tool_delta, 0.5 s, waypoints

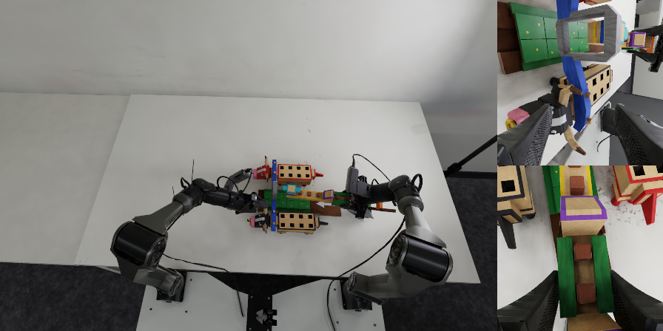R 329 893 353, -44 88 20, 23 -11 97, 44. L 27 864 318, 82 57 -1, 57 -82 -9, 60. Camera 996, -1 88 48, 100 1 0

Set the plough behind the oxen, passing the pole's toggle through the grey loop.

R515504509504502495456 L500500500500500500499
